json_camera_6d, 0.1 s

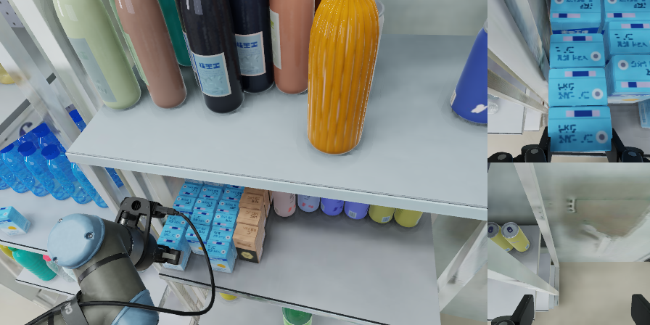R 463 33 348, 25 22 94, 96 11 -27, 88. L -172 203 763, 22 30 93, 96 11 -26, 50. Camera 757, -12 -65 -75
{"right": {"position": [0.463, 0.033, 0.348], "rotation": [0.162, -0.970, 0.179, 0.955, 0.109, -0.274], "gripper": 0.088}, "left": {"position": [-0.172, 0.203, 0.763], "rotation": [0.185, -0.948, 0.258, 0.958, 0.115, -0.263], "gripper": 0.050}}

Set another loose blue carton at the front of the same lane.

{"right": {"position": [0.463, 0.033, 0.348], "rotation": [0.162, -0.970, 0.179, 0.955, 0.109, -0.274], "gripper": 0.088}, "left": {"position": [-0.172, 0.199, 0.765], "rotation": [0.184, -0.949, 0.257, 0.958, 0.116, -0.261], "gripper": 0.009}}
